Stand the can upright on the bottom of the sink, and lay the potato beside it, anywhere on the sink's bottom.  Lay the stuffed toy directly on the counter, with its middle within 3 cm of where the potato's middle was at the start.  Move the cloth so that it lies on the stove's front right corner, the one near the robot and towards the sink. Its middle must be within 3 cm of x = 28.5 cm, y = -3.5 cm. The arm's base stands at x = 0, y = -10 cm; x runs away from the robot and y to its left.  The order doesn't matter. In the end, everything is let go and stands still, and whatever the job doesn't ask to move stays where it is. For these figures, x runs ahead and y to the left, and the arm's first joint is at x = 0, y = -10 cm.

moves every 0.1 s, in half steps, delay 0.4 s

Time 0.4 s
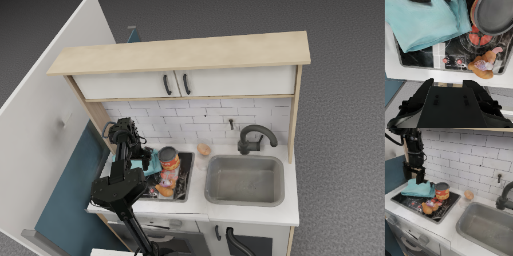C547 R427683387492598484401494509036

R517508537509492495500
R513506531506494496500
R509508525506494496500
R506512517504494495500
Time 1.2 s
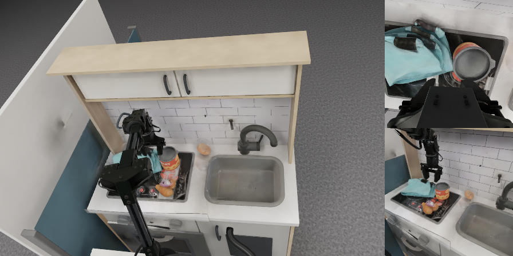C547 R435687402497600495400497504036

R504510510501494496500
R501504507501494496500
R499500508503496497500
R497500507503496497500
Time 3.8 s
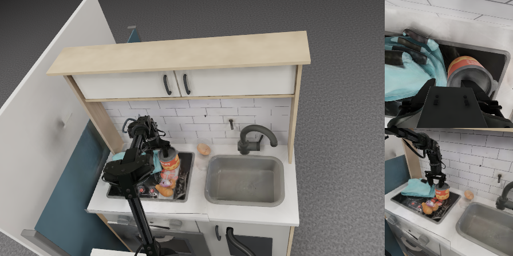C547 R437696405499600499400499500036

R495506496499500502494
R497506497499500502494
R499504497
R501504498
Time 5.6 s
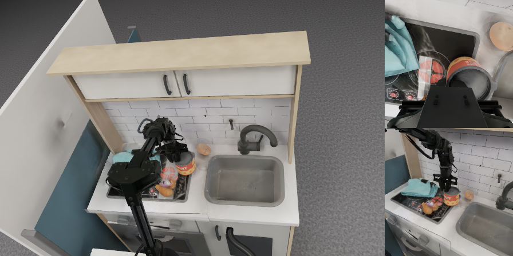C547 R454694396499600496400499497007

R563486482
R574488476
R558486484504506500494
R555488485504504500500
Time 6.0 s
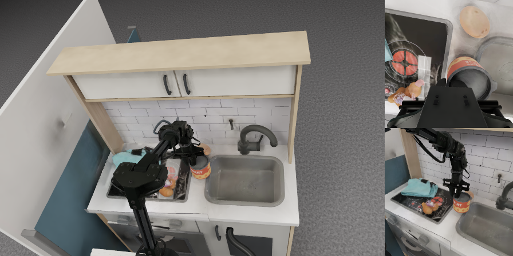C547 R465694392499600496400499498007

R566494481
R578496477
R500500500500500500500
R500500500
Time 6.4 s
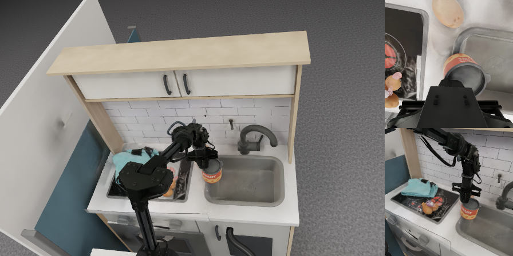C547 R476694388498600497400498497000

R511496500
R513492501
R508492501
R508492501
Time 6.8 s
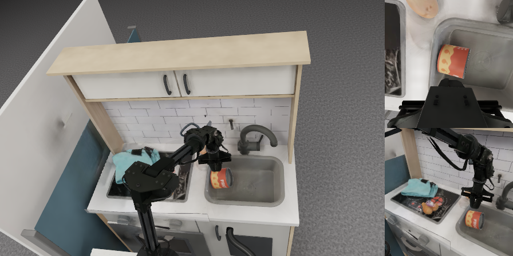C547 R481694386498600498400498497000

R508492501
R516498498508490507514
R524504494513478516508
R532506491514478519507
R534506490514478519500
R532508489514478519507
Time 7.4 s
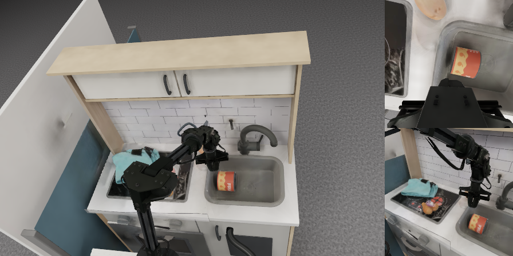C547 R482694386497600500401497490003

R531510487512476518506
R532510489514476519509
R530512488514476519506
R529514488512476520509
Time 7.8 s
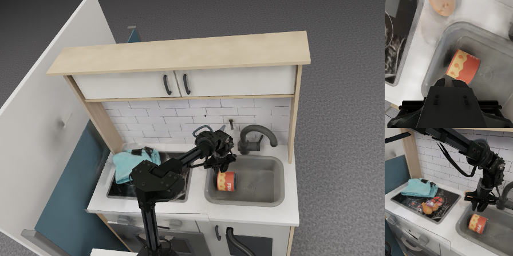C547 R488697384482598508406486469013

R528514490512476520506
R526516489512476520506
R526518489512476520500
R523520490513476520500
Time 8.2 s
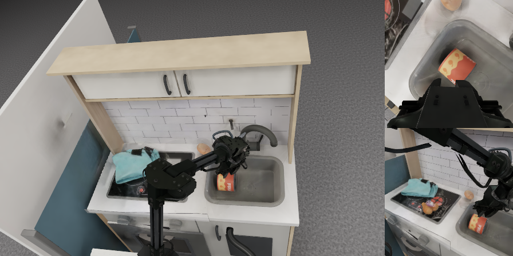C547 R493700382469594513417479448024

R521522491514474519500
R519524490512474520500
R516524491512474520500
R516526493513474520500
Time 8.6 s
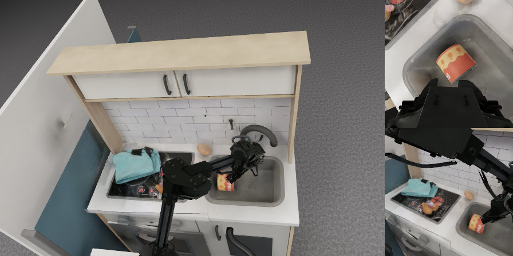C547 R498704380454588514433475430029

R513526494513474520500
R508526497512476518500
R505522498509480516500
R504516500507482514500
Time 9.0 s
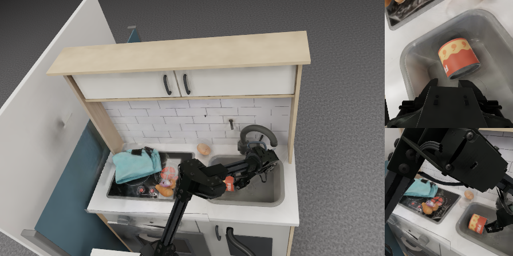C547 R501709379440580510453475416029

R502514501507486509500
R502512501506490507500
R503510499504490506500
R501510498503488508500
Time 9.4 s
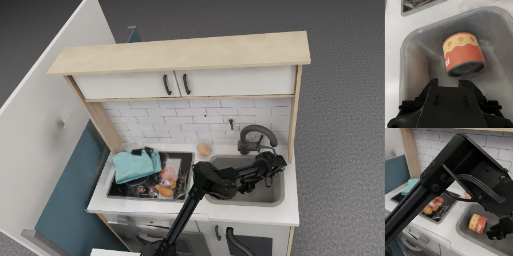C547 R502714378431572505470477407029

R501508498503490508500
R500504500500494504500
hold
R502494501
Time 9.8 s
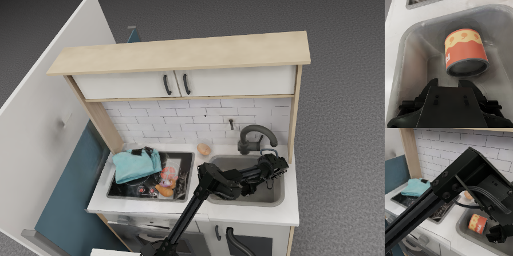C547 R502717378428569502478480405029

R502492501
R501492503
hold
hold
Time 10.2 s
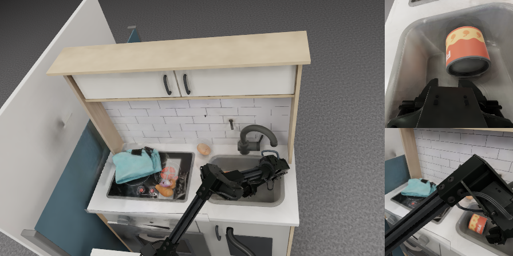C547 R502718378427568501479480404029

hold
R490498503
R483498504503500499500
R481498505
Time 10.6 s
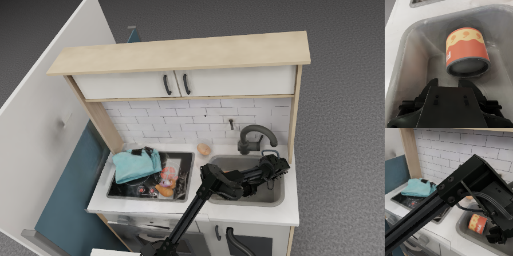C547 R502718378426567501480480404029

R482500501
R487496506
R484496507
R482496508
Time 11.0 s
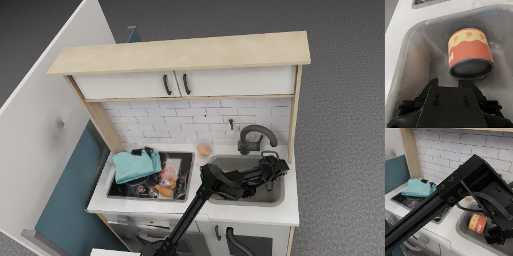C547 R500719377424565500481477405029

R486496507
R493496508501500496471
R496498505501500496471
R499498504501500496485
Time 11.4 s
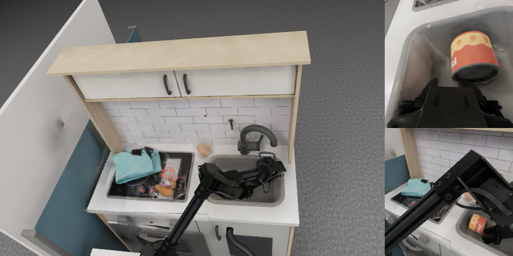C547 R497719377424565500480477405029

R499498504
R497498503
hold
hold
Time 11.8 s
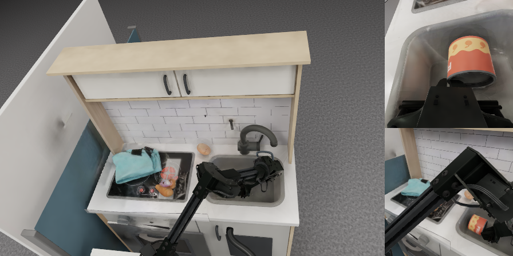C547 R497718377425566500481478404005

hold
hold
hold
R503480497499502502497
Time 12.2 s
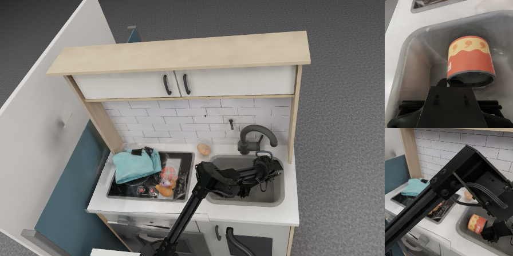C547 R496718378426567500480478404005

R507460494
R508462497496502490497
R508472497490504477497
R513480494489504468497
R512484496489504463497
R512484498487504462497
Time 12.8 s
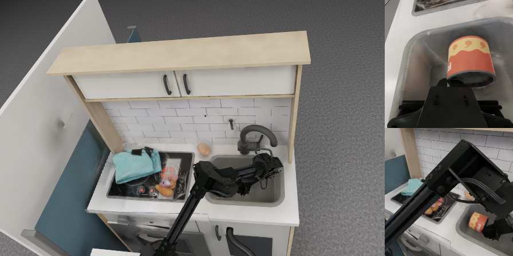C547 R497713378428569502478480404005

R512486496486504464497
R514488497489504463497
R514488497487504462497
R517488496487504462497
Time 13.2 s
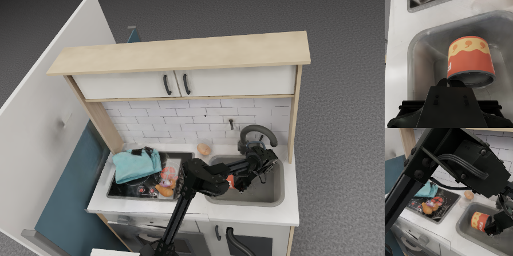C547 R499710377446584496470476408005

R516490498489504463497
R514492497489504463497
R517492496489504463497
R517494496487504462497
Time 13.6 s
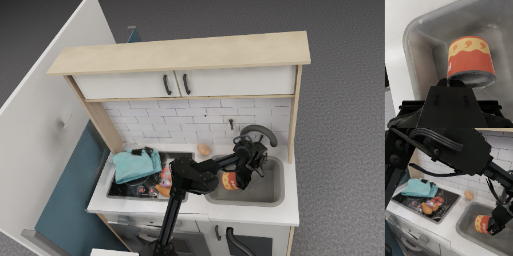C547 R503709376470595488460476411005

R516496498487504462497
R516496498488502465497
R516496498488502465497
R515502495486504464497
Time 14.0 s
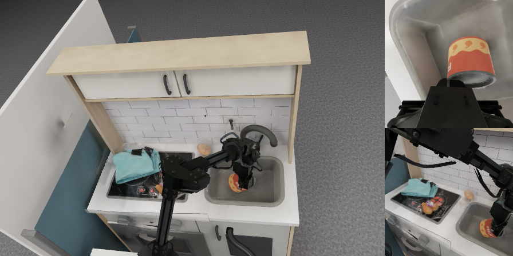C547 R506707375495598479450480416005

R513510494485504468497
R508510497490500481497
R508506497490500481497
R514502493486504471497
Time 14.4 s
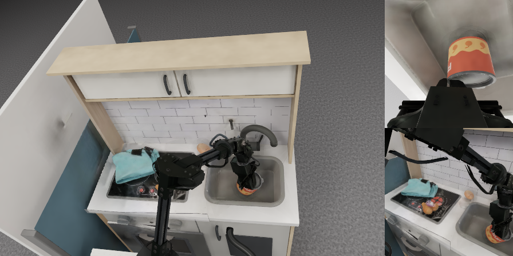C547 R509707374517594471444485419005

R509504493489504478497
R502514494490502487497
R507516494491502486497
R509516495493502486497
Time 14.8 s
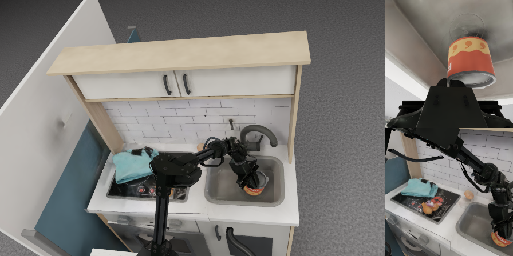C547 R513705373537586464439494421005

R504512495494500493497
R501508496
R501506496
R501506496
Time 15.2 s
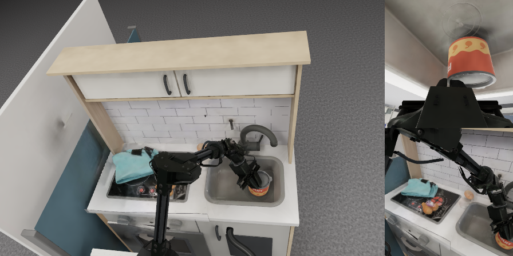C547 R514707373545580461437497422005

R501504496
R501504496
R501504496
R501504496
hold
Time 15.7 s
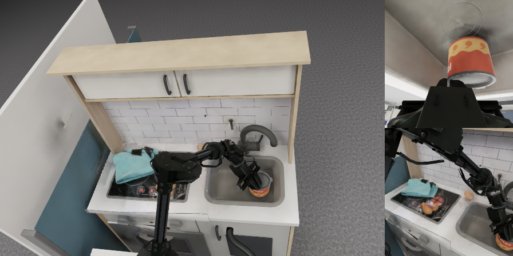C547 R514708373545580460438496422005

hold
hold
R500506500
R499512502
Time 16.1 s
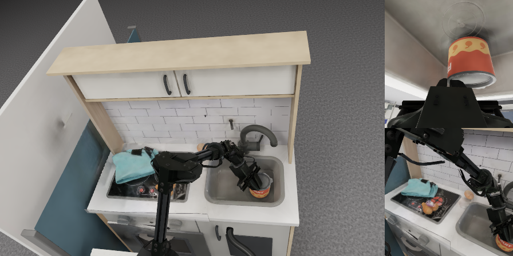C547 R514708373546579460438496422005

R499512502
R499512502
R499512502
R500510500500500500522
R500506500499498502522
R498504499499498502515
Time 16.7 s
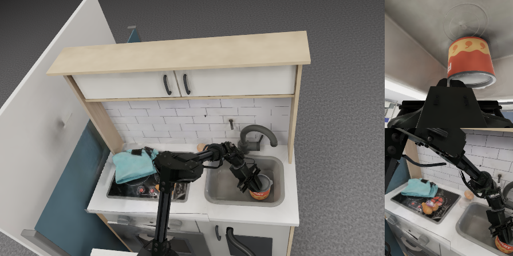C547 R514710372545579458437495423005

hold
hold
hold
hold
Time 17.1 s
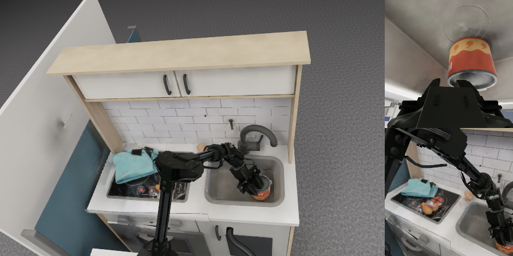C547 R514711372545578457437494423024

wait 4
R500474504503502499500
R501446507504502500500
R484446517512508507500
R468448530525516512500
R462458541529520514511
R456466545529520514511
R455472549531520514514
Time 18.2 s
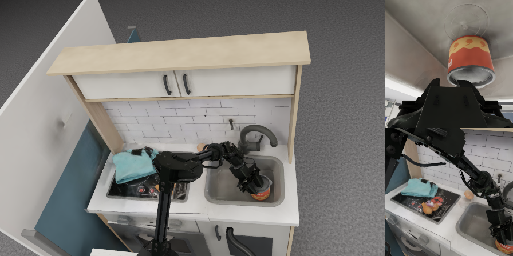C547 R512707373542581460436495423024

R452476550530520516509
R452478550530518516510
R453478548530518516507
R453478548530518516500
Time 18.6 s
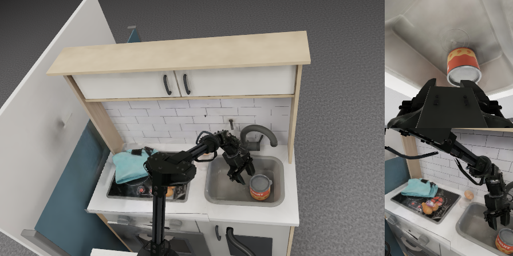C547 R504702381528592473426503432039

R453478548530518516500
R453478548530518516500
R451478547528518516500
R451480547528518516500
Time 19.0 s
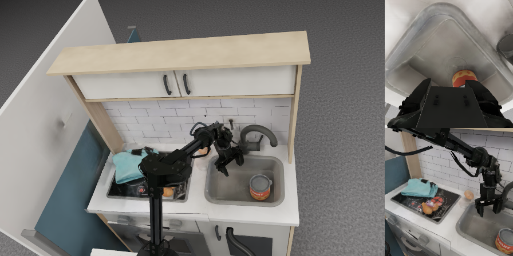C547 R494700390513598488417504445048

R451482547530518516500
R470486527517510511500
R474488522513508510500
R468490526517512511500
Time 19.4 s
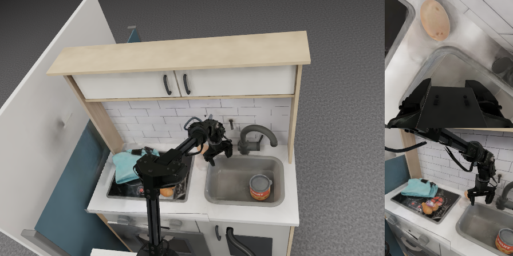C547 R485698399501600507409504458048

R470488527517512511500
R475490518510506506500
R485500511507504505500
R487506510506506507500
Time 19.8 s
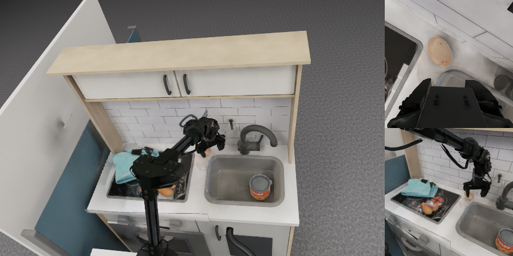C547 R480697406496598521405503467048

R490508509504506506500
R490508509504504506500
R488510508504504506500
R488510508505504504500
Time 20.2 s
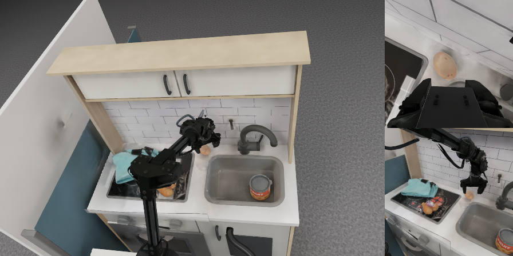C547 R477696409493596528404501472048

R487512506504504506500
R490508503
R493504501
R497502501
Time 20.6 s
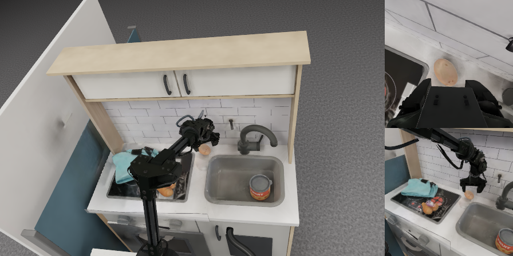C547 R476697411493594533403501475048

R497502501
R496502500
R496502500
hold
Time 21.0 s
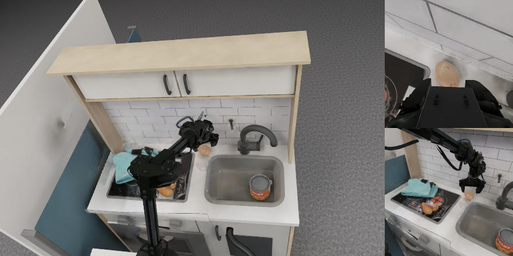C547 R475698411491594534403500476048

R497516507
R495526513500498500500
R496528516
R497514512
R498508510
R501510509
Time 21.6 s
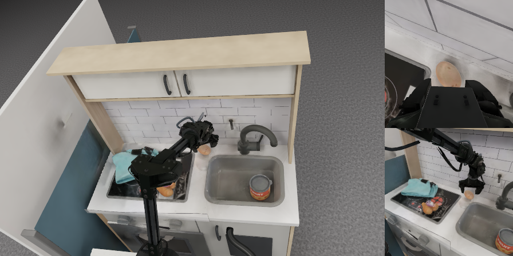C547 R474701411491594532403498476048

R499512508
R499512508
R498510510
R498510510
